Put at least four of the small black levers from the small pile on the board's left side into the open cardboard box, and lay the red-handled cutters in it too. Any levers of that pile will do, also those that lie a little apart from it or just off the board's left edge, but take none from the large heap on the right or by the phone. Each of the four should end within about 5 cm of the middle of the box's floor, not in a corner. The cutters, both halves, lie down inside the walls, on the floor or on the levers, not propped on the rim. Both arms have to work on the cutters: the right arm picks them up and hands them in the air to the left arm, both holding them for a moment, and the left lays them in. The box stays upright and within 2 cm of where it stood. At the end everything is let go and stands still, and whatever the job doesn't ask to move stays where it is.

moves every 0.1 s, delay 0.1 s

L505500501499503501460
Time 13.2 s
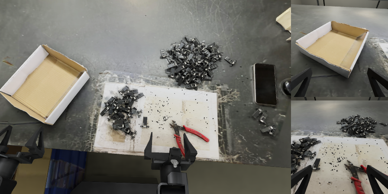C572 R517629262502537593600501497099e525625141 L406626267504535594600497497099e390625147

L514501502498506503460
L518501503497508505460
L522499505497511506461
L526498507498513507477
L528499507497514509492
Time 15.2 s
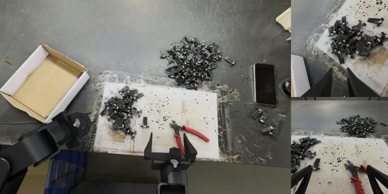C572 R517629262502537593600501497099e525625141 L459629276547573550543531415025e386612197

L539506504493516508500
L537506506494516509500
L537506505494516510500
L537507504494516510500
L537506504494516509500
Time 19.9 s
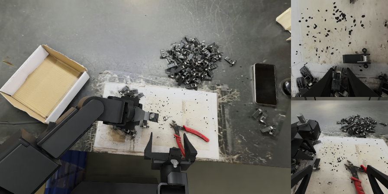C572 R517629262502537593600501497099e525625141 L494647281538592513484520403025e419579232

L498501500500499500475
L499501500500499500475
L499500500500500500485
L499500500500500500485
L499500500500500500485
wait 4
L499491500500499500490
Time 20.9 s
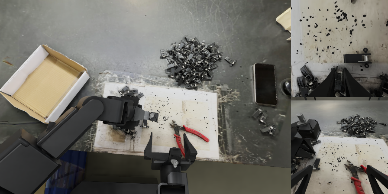C572 R517629262502537593600501497099e525625141 L494647281538592513485520403015e418579232

L499482500500498499490
L500470502500495497490
L501464500499492496490
L492471504500491494490
L481481509500491494490
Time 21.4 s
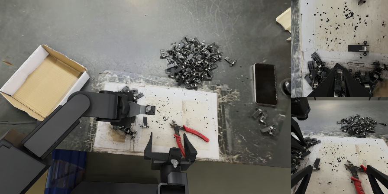C572 R517629262502537593600501497099e525625141 L490637283536592515495518402015e412582231

L471490511499491497490
L470492511499491497490
L473491510500491496490
L473491510500491496490
L482494506500494497490e484500498
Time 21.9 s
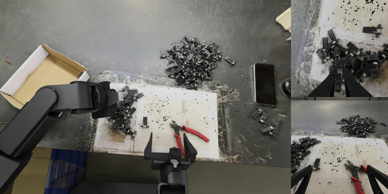C572 R517629262502537593600501497099e525625141 L474632289537591520513517402015e401585229

L482493507500494498490e485499498
L477492509500493499490
L473489512499491497490
L480492509500494497490
L480495509500494498490
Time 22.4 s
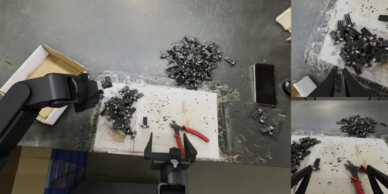C572 R517629262502537593600501497099e525625141 L461630295536590524527514405015e392585227

L478494509499492497490
L471493512499491497490
L477497508500494498490
L479498508499493498490
L478498509499492497490
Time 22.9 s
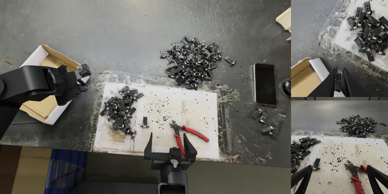C572 R517629262502537593600501497099e525625141 L448627300535589527539512409015e384585226

L469498512499490497490
L474501509498492498490
L475502509498492498490
L476501511498492498490
L468501514499490498490
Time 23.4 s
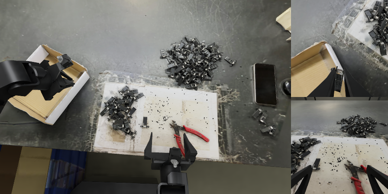C572 R517629262502537593600501497099e525625141 L435627305534589530552509415015e379584224

L474500511499492498490
L475497511499492498490
L475497513499491497490
L468498516499490497490
L474499512499493498490
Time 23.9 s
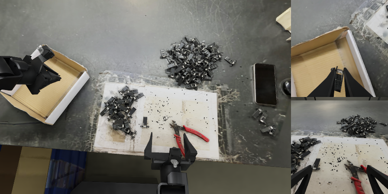C572 R517629262502537593600501497099e525625141 L420627312532588534565506424015e375582224

L477508510498491498490
L480517510498489497490
L479519509498489498490
L486521505498491499490
L495519504499494499490
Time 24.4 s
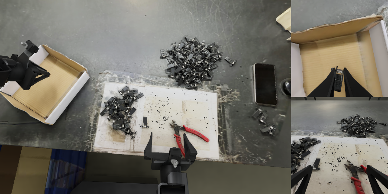C572 R517629262502537593600501497099e525625141 L409633316529588537576502435015e373580225

L500519502498496499490
L503518501498497499490
L509511502
L515508502
L517506502
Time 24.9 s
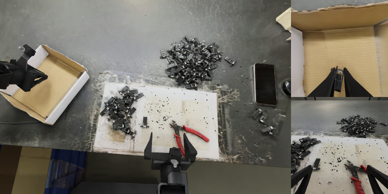C572 R517629262502537593600501497099e525625141 L403640317527588539581501442015e374579225

L516508501
L515509501
L515509500
L515507501
L515505501
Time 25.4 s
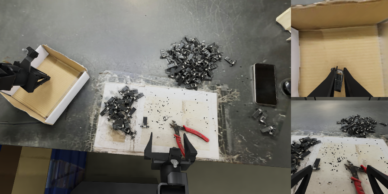C572 R517629262502537593600501497099e525625141 L403644317527588539581501442015e375579226

L515502501
L516500501
L516499501
L516499502
L516499502
L513499501
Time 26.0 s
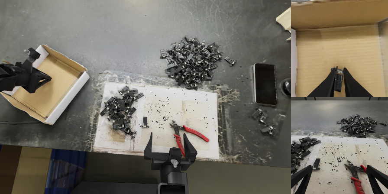C572 R517629262502537593600501497099e525625141 L405645317528588538581500441015e376578227

L506500501
hold
hold
hold
hold
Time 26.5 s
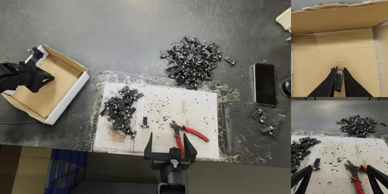C572 R517629262502537593600501497099e525625141 L407645317528588538580500440015e378578227

L501500500500499500514
L501500500500499500511
L502500499500500499510
L503499500
hold
hold
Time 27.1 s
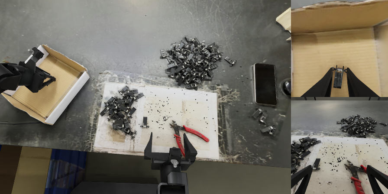C572 R517629262502537593600501497099e525625141 L407645317528588538581500441025e378579227

L501491500
L501481500
L502470500501504501500
L499465497500507503500
L504465491500510504500
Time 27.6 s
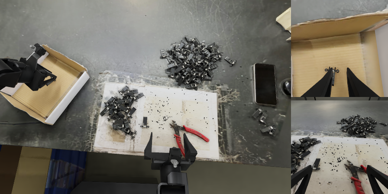C572 R517629262502537593600501497099e525625141 L412636315528590533576500435025e377580226

L514467486500513504500
L524480483501512503500
L526495481500510503500
L528504478498510503500
L521502486499506501500
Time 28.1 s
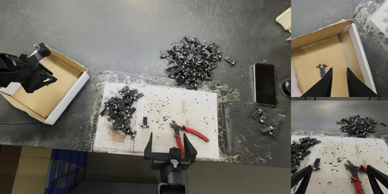C572 R517629262502537593600501497099e525625141 L421627308528592527564503423025e376582225

L526499487500507501500
L528500482499509502500
L534502478499511502500
L526502485499507501500
L525501485499507501500
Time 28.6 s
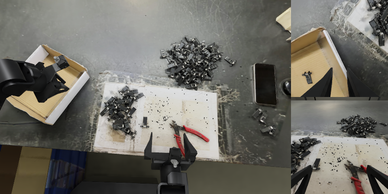C572 R517629262502537593600501497099e525625141 L435627299528594522552504414025e380585224

L525501482498508503500
L533503478498510503500e508500503
L527502485499508500500e504496504
L521502486500508503500
L522501485499508503500
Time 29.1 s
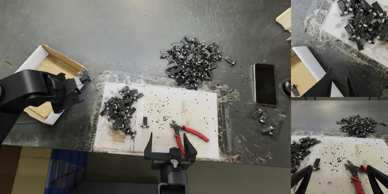C572 R517629262502537593600501497099e525625141 L445629291525596515540504409025e384586225

L534500480499510502500
L527500485499508501500e507493507
L525501485499507501500e505490508
L518504486499508506500
L525500484499510504500
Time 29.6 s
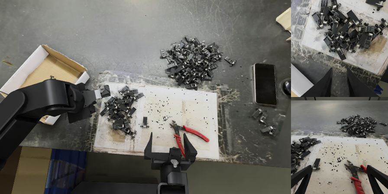C572 R517629262502537593600501497099e525625141 L458631283524597509528502404025e389585227

L521498489500507501500
L525500487499507501500e510489509
L523502485498508503500e510485511
L522503486500509505500
L517501491499505501500
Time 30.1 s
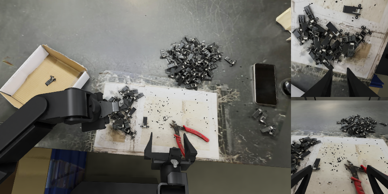C572 R517629262502537593600501497099e525625141 L469631275521598504514501401025e394582230

L513504492499504502500e508489508
L508507493499503503500e506486509
L505507496500504504500
L508506496499503502500
L506504498
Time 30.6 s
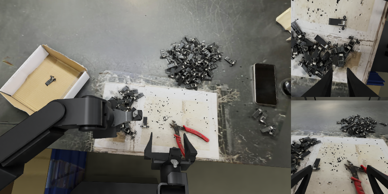C572 R517629262502537593600501497099e525625141 L477632270519598502506501400025e399578233

L502505500e503488506
L498507503e500486507
L491509506501500503500
L491511505
L492511505500498502500
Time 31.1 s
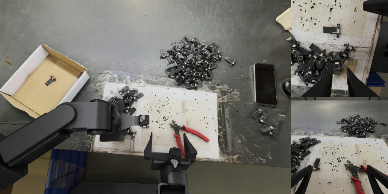C572 R517629262502537593600501497099e525625141 L481634268520598501503500400025e402576234

L492511504500498502500
L493508503e499494503
L494506503e499494503
L492503504
L492501507
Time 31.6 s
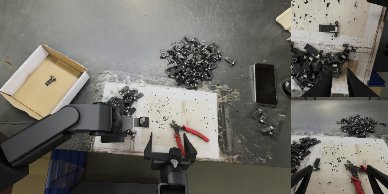C572 R517629262502537593600501497099e525625141 L480638267519598500502500400025e403575235

L492500506
L492501506
L494500505
L494501504
L495501503
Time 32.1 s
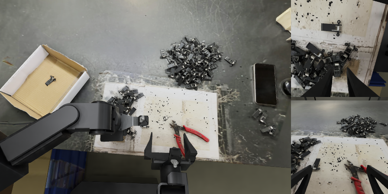C572 R517629262502537593600501497099e525625141 L480638268518598501503500400025e403575235

L496501502
L497501501
L498500501
hold
hold
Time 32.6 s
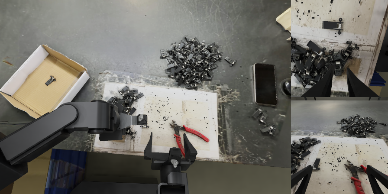C572 R517629262502537593600501497099e525625141 L479638269518598501504500400025e402574235

hold
L500505500
L501511500
L501514500
L503513498
L505512496
L507509493
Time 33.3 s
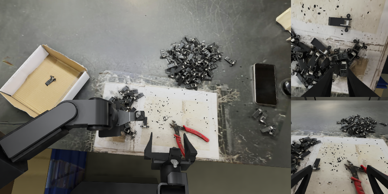C572 R517629262502537593600501497099e525625141 L477641272518598503507502400025e402575235

L510509491
L511510491
L512512491
L511511491
L511507491
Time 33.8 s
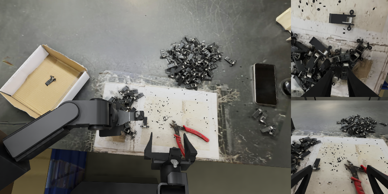C572 R517629262502537593600501497099e525625141 L477644272518598503507501400025e403575235

L510505492
L511504492
L511503491
L512503491
L512503491
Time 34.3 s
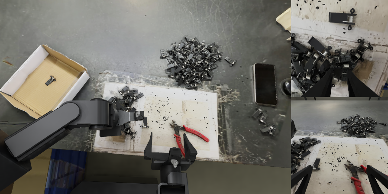C572 R517629262502537593600501497099e525625141 L477644272518598503507501400025e404575234

L509502492
L504501496
hold
hold
hold
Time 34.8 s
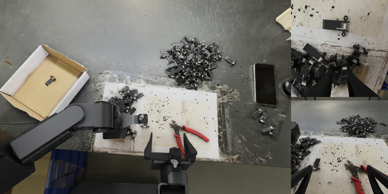C572 R517629262502537593600501497099e525625141 L480645271519598502505501400025e405576234

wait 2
L500497499
L500492499
L500489496
L501488494
L499491496
L494496501
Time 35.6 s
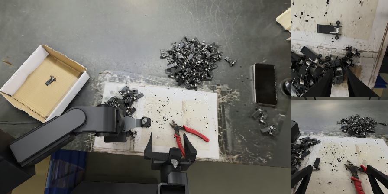C572 R517629262502537593600501497099e525625141 L482642267518598501503501400025e405576234

L491498505
L492498505
L493498505
L493498505
L494498504
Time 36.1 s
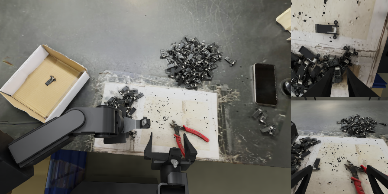C572 R517629262502537593600501497099e525625141 L480643267517598501503501400025e404576234

L497497503
L500497501
L501498501
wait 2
L500504500
L501507499
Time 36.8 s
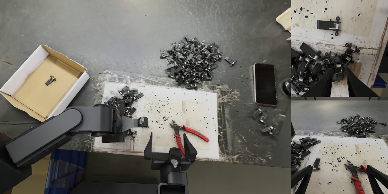C572 R517629262502537593600501497099e525625141 L480642268518598501504500400025e403576234

L500508500
L500510500
L500512499
L501513497
L502511497
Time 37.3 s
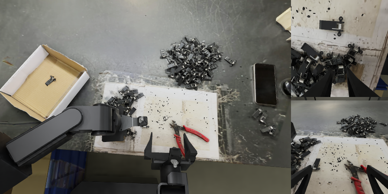C572 R517629262502537593600501497099e525625141 L480644269519598502505501400025e403577234

L502507498
L503505497
L504505497
L504504497
L504504497
L504504497
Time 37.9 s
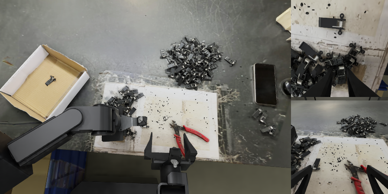C572 R517629262502537593600501497099e525625141 L479645269519598502506501400025e404577233

L503504497
L501503497
L500503498
L500503498
L500503498
L500503498
L500503498
L500503498499500501475
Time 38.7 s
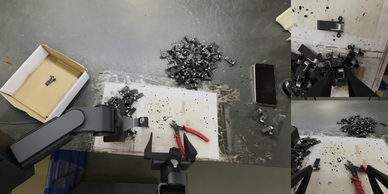C572 R517629262502537593600501497099e525625141 L480645268519598502505501400025e405577233

L500503498499500501475
L501501499500500500486
L499501499500500500486
L499501499500500500486
hold
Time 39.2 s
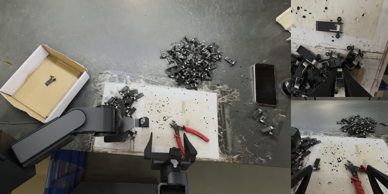C572 R517629262502537593600501497099e525625141 L480646268518598502505501400014e405578233

hold
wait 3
L499492497
L500483495500498500490
L500469497500494497490
L494458505502491496490
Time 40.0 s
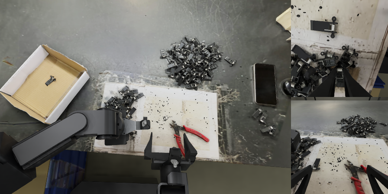C572 R517629262502537593600501497099e525625141 L481644265516599501507500400014e404578233

L480463518503490496490
L472474523503491496490
L467481527503490497490e470481504
L466480529503490497490e471478505
L463479531505492499490
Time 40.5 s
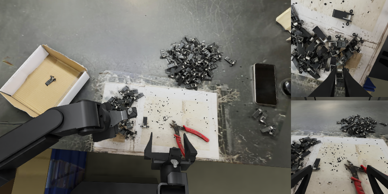C572 R517629262502537593600501497099e525625141 L470635273519598505525500403014e393576233

L466481528503491497490
L476484520502493498490
L475483523503492498490
L472482526503491497490
L463480532503489497490e477481501
